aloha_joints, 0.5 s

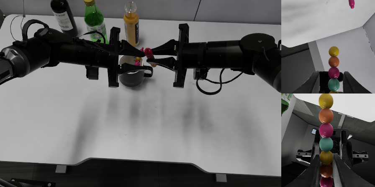R joints 20 98 -66 80 53 51, 328 -8 262, 18 91 -38, -94 5 -33, 15. L joints -19 97 -62 -80 52 -49, 333 24 231, 19 -88 -43, 95 5 31, 29. Camera 18 0 703, 43 3 -90, 7 -100 0
[-0.336, 1.694, -1.082, -1.395, 0.911, -0.847, 0.29, 0.353, 1.711, -1.149, 1.388, 0.927, 0.894, 0.15]

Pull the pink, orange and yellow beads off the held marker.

[-0.405, 1.796, -1.128, -1.507, 0.870, -0.753, 0.30, 0.353, 1.711, -1.149, 1.388, 0.927, 0.894, 0.00]
